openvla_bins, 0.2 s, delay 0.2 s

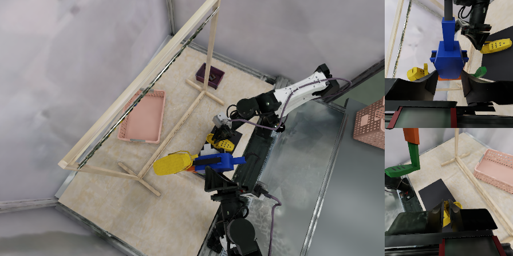R 96 50 814, -77 61 20, -52 -77 37, 13. L 71 140 612, -9 -89 45, 51 35 79, 62. Camera 1007, 0 -31 -95

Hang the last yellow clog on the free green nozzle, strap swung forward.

137 137 128 159 102 122 0 128 128 128 128 128 128 62
